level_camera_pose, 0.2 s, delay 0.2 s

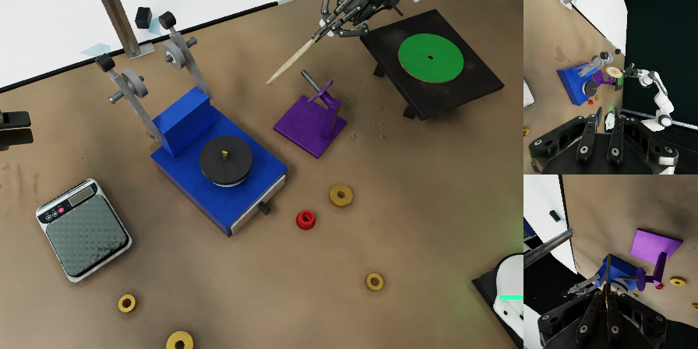R 114 551 577, -73 60 -34, 67 51 -54, 5. L -310 393 253, 82 42 39, 38 -91 18, 30. Camera 788, 0 90 43, 100 0 0
R529638394427560466567551446005 L422598313582542539538409518030

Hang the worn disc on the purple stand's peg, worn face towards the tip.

R530641393429562466568547444000
